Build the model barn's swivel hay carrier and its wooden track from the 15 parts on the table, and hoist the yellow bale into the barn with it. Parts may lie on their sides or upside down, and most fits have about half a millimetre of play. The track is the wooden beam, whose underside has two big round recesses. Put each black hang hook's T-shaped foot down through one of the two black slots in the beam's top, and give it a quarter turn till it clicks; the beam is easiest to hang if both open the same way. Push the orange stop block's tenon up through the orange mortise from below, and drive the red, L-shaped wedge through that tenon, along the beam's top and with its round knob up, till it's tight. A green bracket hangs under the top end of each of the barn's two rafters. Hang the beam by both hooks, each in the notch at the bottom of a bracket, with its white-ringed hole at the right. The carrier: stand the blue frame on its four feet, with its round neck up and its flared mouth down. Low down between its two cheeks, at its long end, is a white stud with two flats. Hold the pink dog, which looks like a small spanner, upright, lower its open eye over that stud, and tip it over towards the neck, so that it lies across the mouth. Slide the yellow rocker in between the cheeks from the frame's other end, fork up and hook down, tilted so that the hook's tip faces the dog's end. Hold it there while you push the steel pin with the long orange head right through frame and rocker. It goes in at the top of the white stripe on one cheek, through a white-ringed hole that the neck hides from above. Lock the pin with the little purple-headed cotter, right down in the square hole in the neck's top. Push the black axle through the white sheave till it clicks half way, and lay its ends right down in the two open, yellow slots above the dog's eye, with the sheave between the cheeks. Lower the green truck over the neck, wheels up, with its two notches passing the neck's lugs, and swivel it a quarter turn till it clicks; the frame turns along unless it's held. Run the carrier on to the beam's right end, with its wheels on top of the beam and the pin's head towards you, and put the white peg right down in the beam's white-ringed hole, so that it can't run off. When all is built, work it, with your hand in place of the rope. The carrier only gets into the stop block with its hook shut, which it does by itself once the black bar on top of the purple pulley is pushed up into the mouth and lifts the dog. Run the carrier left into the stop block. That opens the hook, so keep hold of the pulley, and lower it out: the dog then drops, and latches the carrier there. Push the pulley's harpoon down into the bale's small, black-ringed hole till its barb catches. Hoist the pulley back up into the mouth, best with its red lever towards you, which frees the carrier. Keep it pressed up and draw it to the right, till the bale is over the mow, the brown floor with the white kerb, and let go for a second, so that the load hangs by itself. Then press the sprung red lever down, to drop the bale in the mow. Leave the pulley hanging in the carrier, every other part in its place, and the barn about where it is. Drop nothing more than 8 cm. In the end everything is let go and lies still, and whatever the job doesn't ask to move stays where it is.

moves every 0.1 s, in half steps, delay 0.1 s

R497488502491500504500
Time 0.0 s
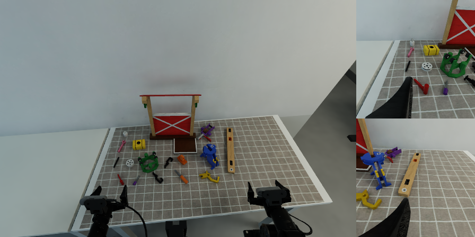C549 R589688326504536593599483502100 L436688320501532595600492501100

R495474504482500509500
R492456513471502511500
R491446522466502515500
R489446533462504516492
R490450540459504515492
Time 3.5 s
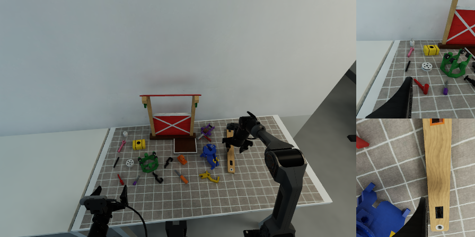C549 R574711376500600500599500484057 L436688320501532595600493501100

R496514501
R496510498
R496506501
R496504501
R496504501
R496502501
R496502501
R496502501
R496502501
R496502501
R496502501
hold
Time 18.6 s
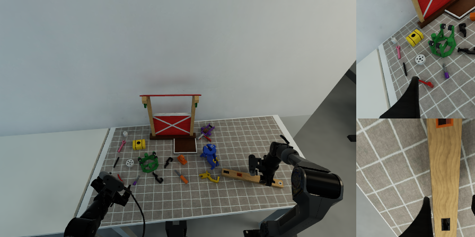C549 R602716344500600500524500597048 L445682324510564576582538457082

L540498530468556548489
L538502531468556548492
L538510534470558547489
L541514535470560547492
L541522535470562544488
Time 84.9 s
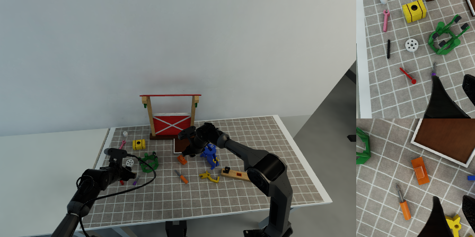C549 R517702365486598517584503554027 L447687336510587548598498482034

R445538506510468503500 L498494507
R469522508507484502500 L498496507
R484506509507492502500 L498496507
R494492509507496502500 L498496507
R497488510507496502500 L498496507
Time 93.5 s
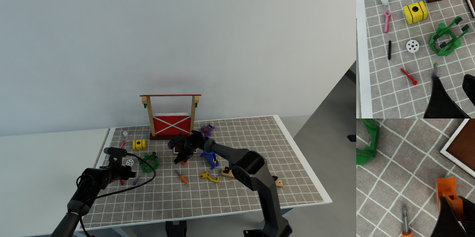C549 R507717368482597517574502568012 L446686337510587548599499483034

R560372493502492499490
R584360493502490499490
R608364485500488500490
R619374477497488500490
R627390466497486500490
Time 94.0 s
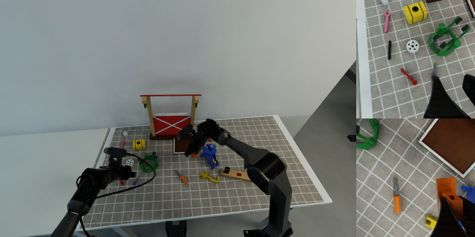C549 R522697367484597516571500571012 L446686337510587548599499483034

R631400458497486500490
R637412463504484502490
R640420471509484506490
R638458475506484505490
R635494475501484504490
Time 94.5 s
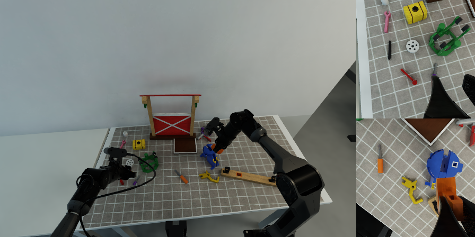C549 R550681364483597516566499575012 L446686337510587548599499483034

R607548500499488506490
R580584528503492508490
R548598549506496508490
R530604555508500507490
R518592544506502505490
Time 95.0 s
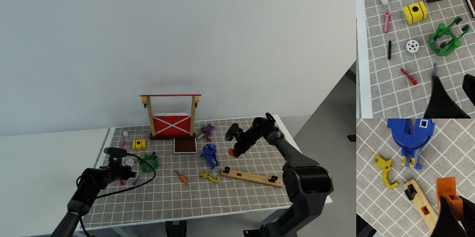C549 R570696367480597513562502578012 L446686337510587548599499483034

R513578538507504502490
R507558527504504502490
R505544521
R502520513
R498502507
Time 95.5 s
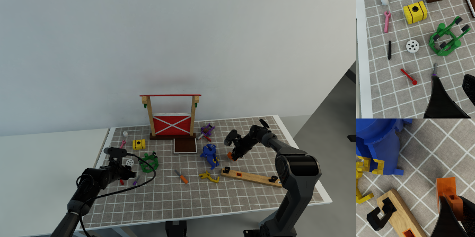C549 R574714372480597515564502576012 L446686337510587548599499483034

R495490504
R494486502
R494486502
R494486502
R494486502
R494486502
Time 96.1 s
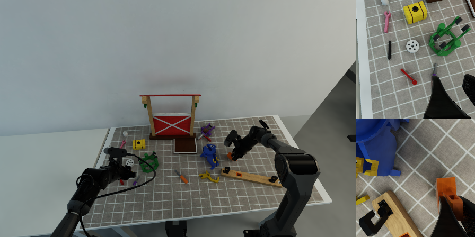C549 R574715373480597515565502576012 L446686337510587548599499483034

R496486501
R497488502
R498488501
R500488503
R500488503
R500488503
R500488503
R500488503
R500490503
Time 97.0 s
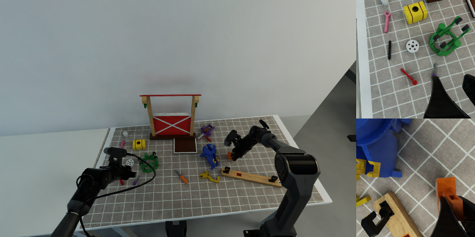C549 R573714373479596516564502576012 L446686337510587548599499483034

R500494503
R500496500
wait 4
R498510501
R496524501
R497530500
R499536498
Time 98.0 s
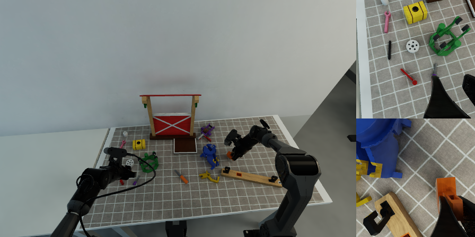C549 R573714373478596517564501577012 L446686337510587548599499483034

R499532496
R498524497
R498518497
R500516497
R500516497499500498514
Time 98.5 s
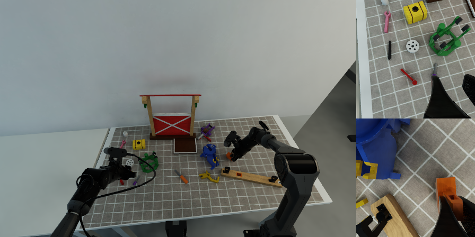C549 R573716373478596517564501577012 L446686337510587548599499483034

R499516496499500498513
R499516496499500498510
R499514496
R499514496
R499514496
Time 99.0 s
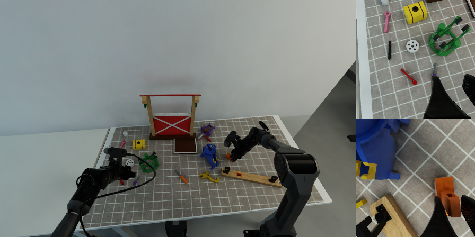C549 R573716374478596517564501577024 L446686337510587548599499483034

R505494494
R511474492
R512462489
R514458489
R511474492
R508490494
R505500496
